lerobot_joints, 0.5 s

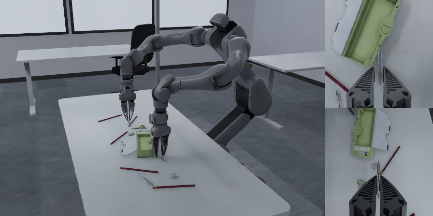R joints 28 -46 -91 -99 21 -59 60, 525 -162 93, 3 14 -99, 98 -18 0, 9. L joints -20 53 93 -111 -14 66 -54, 459 208 22, 2 -1 -100, -99 -15 -2, 32. Camera 995 1677 850, -33 -88 -34, -94 35 0
{"right_j1.pos": 28.1, "right_j2.pos": -46.4, "right_j3.pos": -90.8, "right_j4.pos": -98.7, "right_j5.pos": 20.6, "right_j6.pos": -58.6, "right_j7.pos": 59.6, "right_grip.pos": 7, "left_j1.pos": -20.0, "left_j2.pos": 52.9, "left_j3.pos": 93.3, "left_j4.pos": -110.8, "left_j5.pos": -14.1, "left_j6.pos": 65.7, "left_j7.pos": -54.1, "left_grip.pos": 27}

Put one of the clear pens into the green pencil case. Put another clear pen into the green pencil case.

{"right_j1.pos": 28.1, "right_j2.pos": -46.4, "right_j3.pos": -90.8, "right_j4.pos": -98.7, "right_j5.pos": 20.6, "right_j6.pos": -58.6, "right_j7.pos": 59.6, "right_grip.pos": 2, "left_j1.pos": -19.4, "left_j2.pos": 52.3, "left_j3.pos": 93.3, "left_j4.pos": -109.8, "left_j5.pos": -14.4, "left_j6.pos": 65.6, "left_j7.pos": -54.1, "left_grip.pos": 20}
